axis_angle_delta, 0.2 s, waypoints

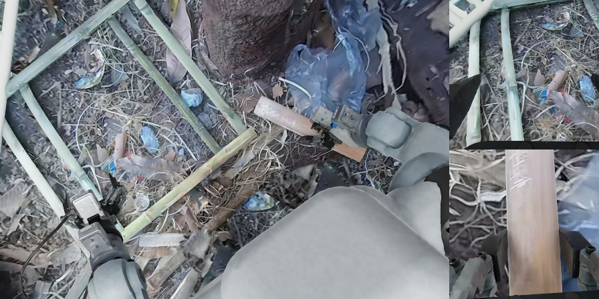R 237 -310 22, 43 24 -87, 48 -88 -1, 45. L 406 206 217, 78 -12 -62, -14 -99 2, 101. Camera 115 47 1452, 14 -10 -98, -59 -81 0

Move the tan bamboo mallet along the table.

right position: 0.3 0.2 -0.6; rotation: 0.61 -0.78 0.12 0.4; gripper: 0.0
